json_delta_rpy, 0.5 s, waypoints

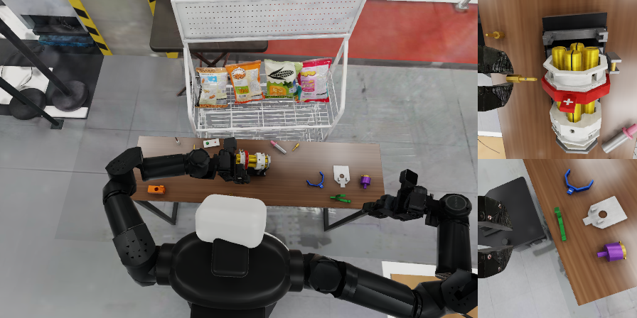R 228 -508 191, 3 20 -98, -36 -91 -20, 23. L 352 -26 101, -1 -31 -95, 1 -95 31, 12. Camera 4 -26 1327, 35 2 -94, 5 -100 -1

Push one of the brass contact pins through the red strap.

{"right": {"position": {"x": 0.0, "y": 0.1, "z": 0.1}, "grip": 0.22}, "left": {"position": {"x": 6.1, "y": 5.2, "z": 1.6}, "rotation": {"roll": -0.1, "pitch": -0.6, "yaw": -0.8}, "grip": 0.00}}
